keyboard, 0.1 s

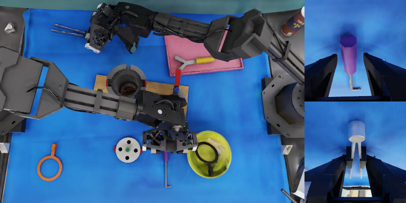R -194 651 373, -61 78 14, -22 0 -98, 21. L 65 651 -16, -3 94 -35, 100 2 -1, 30. Camera 668, 3 98 21, 100 -3 0

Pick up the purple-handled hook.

R> x3 L> s1 x30
